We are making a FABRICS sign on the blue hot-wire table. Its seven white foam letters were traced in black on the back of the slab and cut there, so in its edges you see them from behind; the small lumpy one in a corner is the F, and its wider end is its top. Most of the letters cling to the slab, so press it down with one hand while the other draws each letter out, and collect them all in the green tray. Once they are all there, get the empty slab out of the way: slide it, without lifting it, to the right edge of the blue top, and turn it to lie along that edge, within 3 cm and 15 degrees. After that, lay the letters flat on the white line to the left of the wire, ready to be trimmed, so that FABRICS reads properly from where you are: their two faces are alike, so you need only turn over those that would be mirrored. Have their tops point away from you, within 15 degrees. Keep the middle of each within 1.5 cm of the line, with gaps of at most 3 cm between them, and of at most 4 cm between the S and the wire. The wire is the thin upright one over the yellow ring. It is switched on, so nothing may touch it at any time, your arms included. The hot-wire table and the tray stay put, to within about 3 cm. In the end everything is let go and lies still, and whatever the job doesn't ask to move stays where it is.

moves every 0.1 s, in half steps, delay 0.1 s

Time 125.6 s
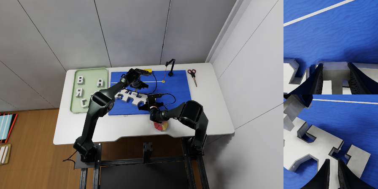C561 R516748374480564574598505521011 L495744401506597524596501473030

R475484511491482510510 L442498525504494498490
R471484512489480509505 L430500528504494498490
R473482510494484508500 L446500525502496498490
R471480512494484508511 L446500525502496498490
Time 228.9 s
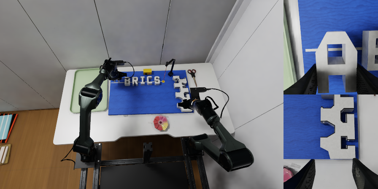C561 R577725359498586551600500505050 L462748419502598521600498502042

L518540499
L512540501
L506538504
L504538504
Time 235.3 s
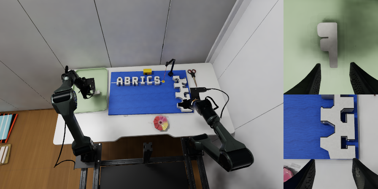C561 R577725359498586551600500505050 L415752395523597506521501402036

hold
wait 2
L498512500
L498524502
L498542504
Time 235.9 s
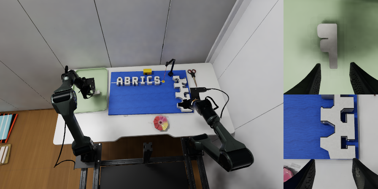C561 R577725359498586551600500505050 L415753394524597505521500402036

L496556506
L496556506
L496550504
L498532502
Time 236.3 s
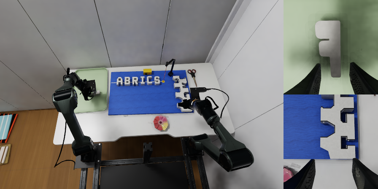C561 R577725359498586551600500505050 L415761395524597505521500402036

L498518500
L498510500502500500493
L498506500502500500493
L498506500
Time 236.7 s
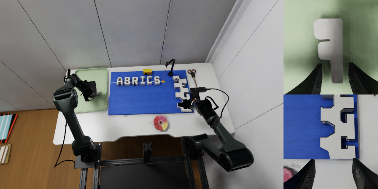C561 R577725359498586551600500505050 L415763395524597505520500402030

L498506500
L500506500
L500504498
hold
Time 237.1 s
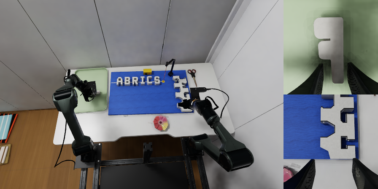C561 R577725359498586551600500505050 L415763395524597506521500402030

hold
hold
hold
hold
L500498500500500500479
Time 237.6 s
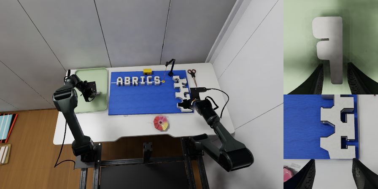C561 R577725359498586551600500505050 L415764395524597506521500402030

L500498500500500500479
L500500500500500500490
hold
hold
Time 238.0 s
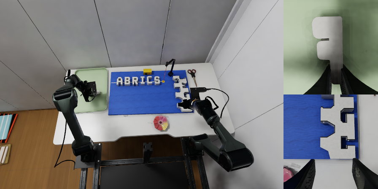C561 R577725359498586551600500505050 L415764395524597506521500402009

hold
L500494500500500500492
L500490500500500500492
L500466500500500500492
L500442500
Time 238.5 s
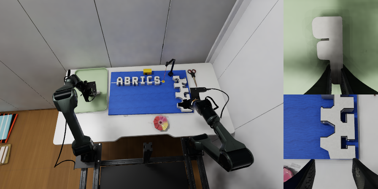C561 R577725359498586551600500505050 L415763395524597505521500402009

L500432498
L498432500
L496454500
L496474500
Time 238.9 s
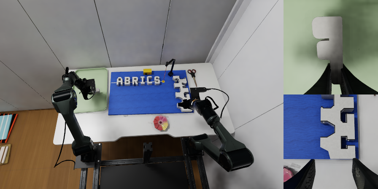C561 R577725359498586551600500505050 L415754395525597506521501402009

L496486500
L494488500
L494488500
L494488500
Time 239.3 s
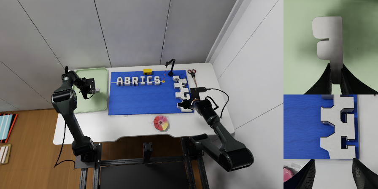C561 R577725359498586551600500505050 L415754395525597506521500402009

L496490500
L498494500
hold
hold
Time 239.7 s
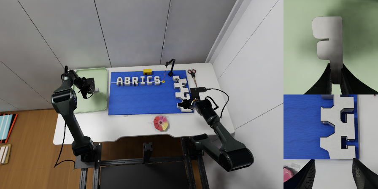C561 R577725359498586551600500505050 L415753395524597505521500402009

hold
R490496499494504504500 L508496496504496506492
R478494499489510509500 L516492493505494512492
R458486500483518519500 L531488486511492521492
R442482503476524525500 L545488481515492525492
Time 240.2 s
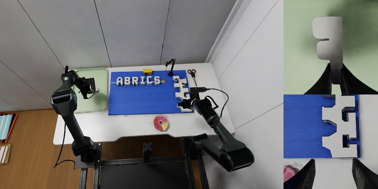C561 R575723358496588548600503501050 L416751393519598507523503403009

R426480502472526528500 L557486477521494523492
R418478501470526528500 L562482476525496522492
R414480499470526528500 L564480476527498518492
R412476499472528528500 L566478474529500514492
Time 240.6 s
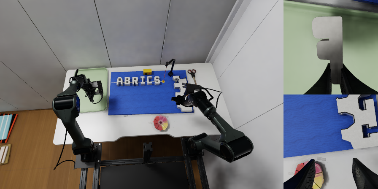C561 R562720359488593535597518486050 L426747388506598518524516404009

R438484498479520519500 L545484485523500509492
R438484498479518519505 L547484485526502506492
R430482500477520521505 L555482483528504504492
R444486501481516517500 L545486487522504501492
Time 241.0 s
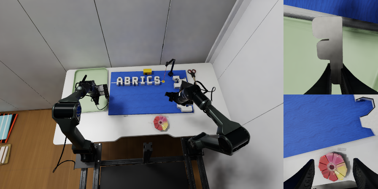C561 R552717359481595526593526472054 L434743384501595531523530407009

R436484498479518521500 L549484485524504497492
R430482498477520523500 L557480481528506494492
R444486501481516517500 L549486485524506493492
R436484498481518519500 L553484485527508492492
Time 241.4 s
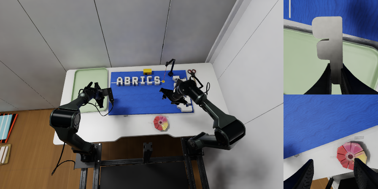C561 R541714359472594518585533459054 L442740380503590543521541411009

R428482500477518521500 L559480481529508488492
R442484501481514517500 L549484485523506489492
R436482498479518519500 L553480483523508483492
R428480498477520521500 L561476480525510479492
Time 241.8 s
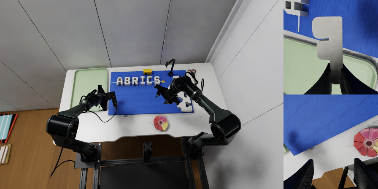C561 R532712360465593512578536449054 L448737377509584553520550416009

R442484499481516517500 L553482483521510483492
R436482498481516519500 L557480481519508477492
R428480500479518523500 L563476478522512473492
R442484501481514517500 L553482481517510479492
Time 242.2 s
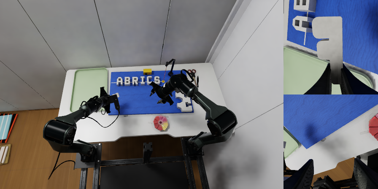C561 R522709360456590506569538438054 L457734374520577561522557421009

R438482500479518521500 L559478479516510473492
R430480502477520523500 L566474474516512469492
R426478504474524527500 L578470467514516461492
R426476506472526528500 L582468465513518457492
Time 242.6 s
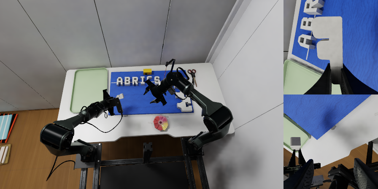C561 R512707359447585500557536426054 L465731370534568565527559424009

R440480506476524527500 L586466463509520454492
R451484507481522523500 L586466461505520454492
R470488506489514515500 L562474470502516466492
R484496505494508508500 L556478471500514468492
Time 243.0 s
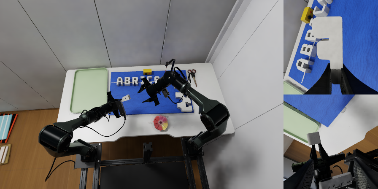C561 R504704360437577498544534417054 L477726365552556564533556424009

R492500504 L552480473498514470492
R494504504 L552480471496514470492
R496504504 L548486473492514469492
R496502504 L542492474490512471492
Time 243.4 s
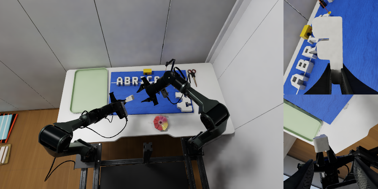C561 R504704360436577498543533416054 L483722363563548561537550422009

R496502504 L535496478489512475492
R498500504 L529498482489510479492
L523500483491508483492
L521500485491506481492
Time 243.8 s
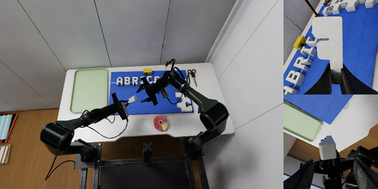C561 R503704360436577498542533415054 L488721360571544555538543418009

L521498485489506481492
L521500485489506479492
L517502487491506485492
L511504489495504490492
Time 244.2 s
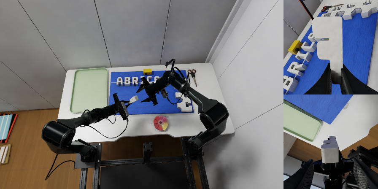C561 R503704360436577498542533415054 L490720359575540553540536416009

L507504490494504494492
L504506492496502496492
L504506492496502496492
L506504494
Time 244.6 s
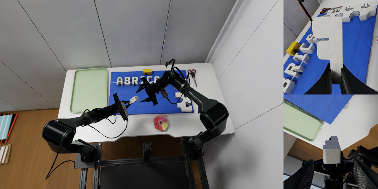C561 R503704360436577498542533415054 L490720359576539552540535415009

L504504496
L502502498
hold
hold
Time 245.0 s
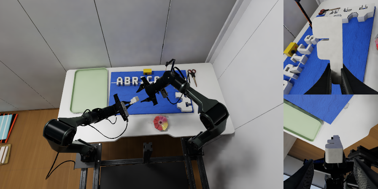C561 R503704360436577498542533415054 L491721358577539551539534414009

hold
hold
R490508495502498502500
R482514493502496504500
R474524492502496504500
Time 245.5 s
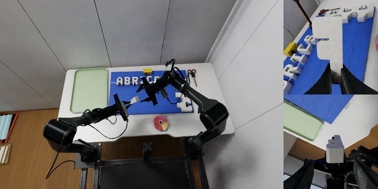C561 R502704360435576498542534416054 L491721358577539551539534414009

R475532490
R476532493500496502500
R484526493
R488522495
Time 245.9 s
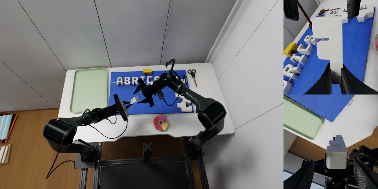C561 R498708360433575498542535416054 L491721358577539551539534414009

R490520495
R490520495
R490522493
R490522493
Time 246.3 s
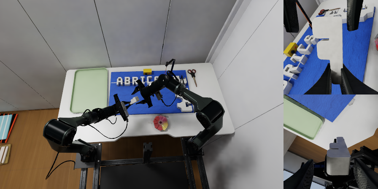C561 R496710360433574498542535417054 L491721358577539551539534414009

R492518496
R496516496
R500512496500500500496
R500508494
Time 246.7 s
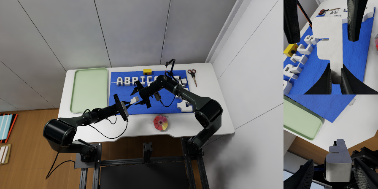C561 R494711360433574498542535416053 L491721358577539551539534414009

R502508494
R502506494
R504506494
R502504496
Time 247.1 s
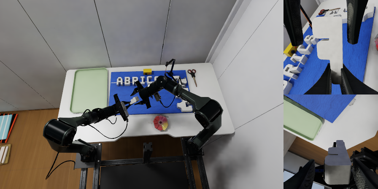C561 R494712359433574497542535416051 L491721358577539551539534414009

R502500498500498498492
R500498500500498500492
hold
hold
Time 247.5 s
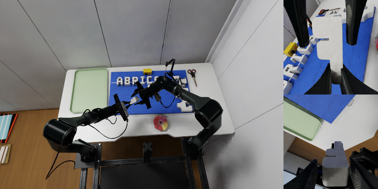C561 R495713359433574497543535417044 L491721358577539551539534414009

hold
hold
R500498500502500500476
R500498500500500500476
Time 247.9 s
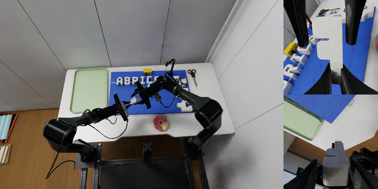C561 R494712359433574497543535417032 L491721358577539551539534414009

R500500500500500500475
R500500500500500500484
R500500500502500500485
R500500500502500500485
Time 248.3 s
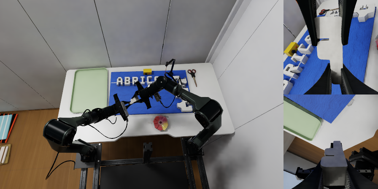C561 R495713359433574497543535417023 L491721358577539551540534415009

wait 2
L500500498500500500514
hold
L500502498500500500496
L500500500500500500488
L500500500500500500495
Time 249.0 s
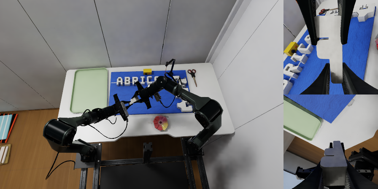C561 R494713359433574497543535417023 L490721358577539551540534415009

hold
hold
hold
L502500500500500500526
L500500500500502500526
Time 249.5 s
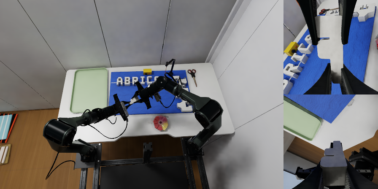C561 R495712359433574497543535417022 L490721358577539551540534415020

L487494489500502500515
L473488480
L477486483
L475482484
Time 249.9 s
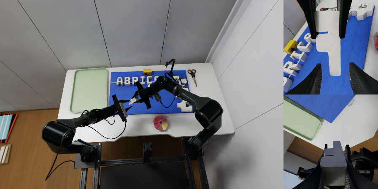C561 R495712359433574497543536417022 L488721356577540550539533414034

L475480488504502496500
L473480486504502494500
L479482487504502494500
L483482489504502494500
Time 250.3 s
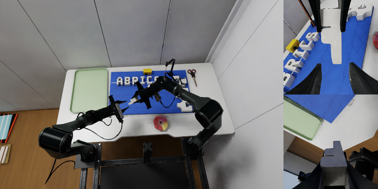C561 R495712359433574497543536417022 L484719355577538551540533414034

L486484495506504492509
L488484501507504488509
L488484503509506486505
L488490505509506486500
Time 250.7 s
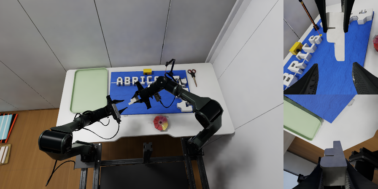C561 R495712359433574497543536417022 L481716355580532551542533415042

L492494502506506492500
L498496498504504496500
R500500500512486501490 L500498496
R500500500526472502490
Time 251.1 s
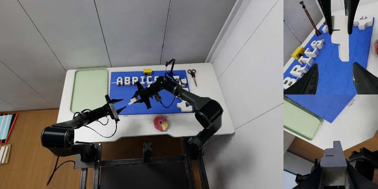C561 R495712359433574497544537418022 L480715356582528551541533415043

R500500500552446501490
R500500500570426502490
R500500500586410503490
R498498500594402504490
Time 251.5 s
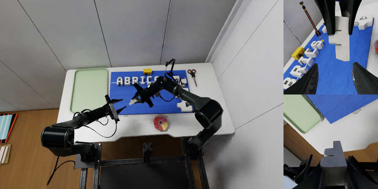C561 R495713359433574498567559454022 L480715355582527550541533415043

R498498500598398504490
R498498500598396504490
R500496500600396504490
R500496500600396506490
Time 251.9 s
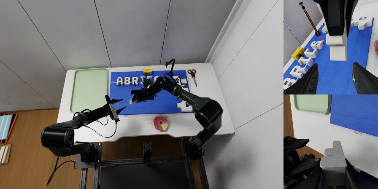C561 R495713358432574497569565531022 L480715355582527550541533415043

R500496502600396506490
R498496502600396506490
R498494502600396506490
R498492502600398506490
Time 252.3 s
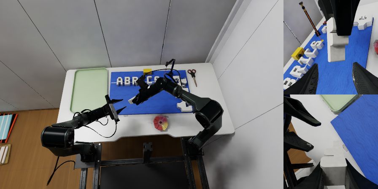C561 R495714358432573496529532590022 L480715355582527550541533415043

R498492500596400506490
R498492500594404506490
R498492500580416507490
R496494500570426506490
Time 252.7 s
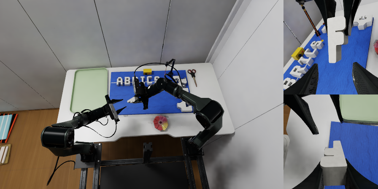C561 R495714358432573496474482595022 L480715355582527550541533415043

R496492500542454504490
R496494500522478503490
R496494502504496502490
R496494502
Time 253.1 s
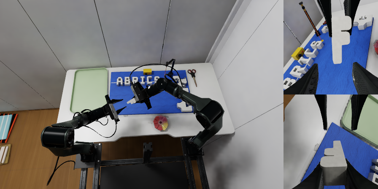C561 R495714358432573495456465583022 L480715355582527550541533415043

R496494500
R496494500
R498494500
R498494500
R498494500
R498496500
R498496500
